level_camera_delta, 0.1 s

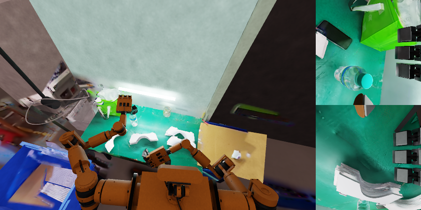R 14 1221 415, 13 75 65, 92 15 -37, 66, tips -132 -47 136, -165 -120 131, -145 -151 130, -121 -177 117. L -233 995 748, -2 100 -2, -77 0 64, 75, tips -133 52 134, -167 137 128, -142 165 126, -117 190 115. Camera 1258, 1 78 63, 100 -1 0

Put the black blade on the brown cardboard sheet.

R501501497499503499499t500500500i501500500m500500500r500500500 L500500500500500500499t500500500i499500500m500500500r500500500
